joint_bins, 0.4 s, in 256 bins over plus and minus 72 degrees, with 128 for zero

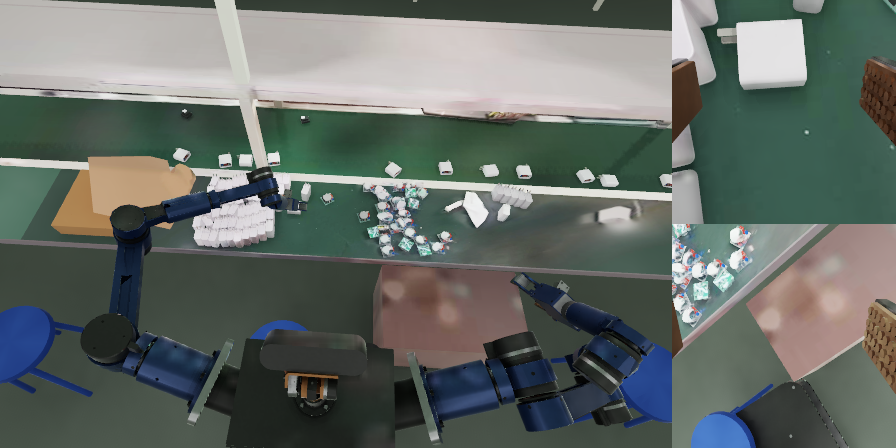R joints 98 -50 -153 -60 -145 -88, 237 -502 374, 56 1 -83, -52 -78 -36, 75. L joints 0 62 -70 109 -57 116, 629 165 99, 53 -5 -85, -6 -100 1, 67. Camera -125 -29 1229, 52 2 -85, 7 -100 2

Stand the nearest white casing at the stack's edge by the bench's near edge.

128 128 128 128 128 128 255 124 107 109 116 115 125 255
